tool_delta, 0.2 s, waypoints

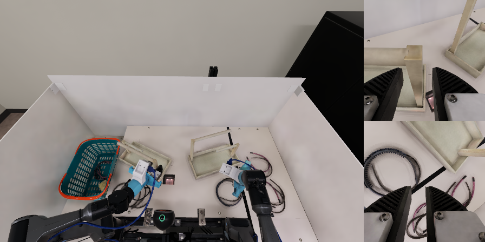R 279 753 255, 10 94 33, 46 -34 82, 19. L -128 723 303, 39 51 77, 89 0 -45, 38. Camera 923, 1 77 64, 100 -1 0

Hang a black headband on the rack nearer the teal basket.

R491497515503494487499 L499501503500501500499
